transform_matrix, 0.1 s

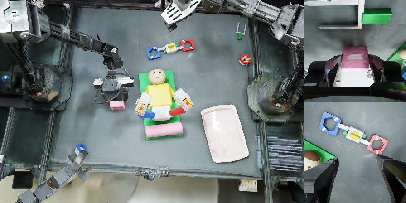R 217 -46 190, 13 12 -98, 68 -73 0, 54. L -55 168 29, -71 -7 -70, 10 -100 0, 53. Camera -292 25 909, 28 0 -96, 5 -100 1
right matrix: 0.718 0.685 0.125 0.217 0.674 -0.729 0.120 -0.046 0.173 -0.002 -0.985 0.190; gripper: 0.054
left matrix: 0.701 0.100 -0.706 -0.055 0.067 -0.995 -0.074 0.168 -0.710 0.004 -0.704 0.029; gripper: 0.053

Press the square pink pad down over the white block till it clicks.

left matrix: 0.698 0.117 -0.707 -0.052 0.086 -0.993 -0.080 0.169 -0.711 -0.005 -0.703 0.039; gripper: 0.012
